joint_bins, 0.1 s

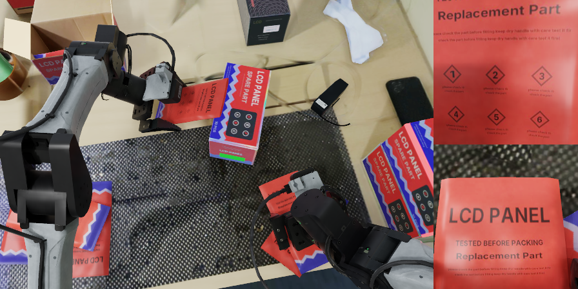R joints 45 86 32 -4 14 22, 252 -113 22, 53 19 -83, 34 -94 0, 98. L joints -7 153 131 -66 50 94, 493 117 35, -6 -77 -63, -98 17 -11, 98. Camera 108 56 747, 37 -2 -93, -7 -100 0

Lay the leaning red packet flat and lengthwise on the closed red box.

128 128 128 128 128 128 255 128 128 128 128 128 128 178
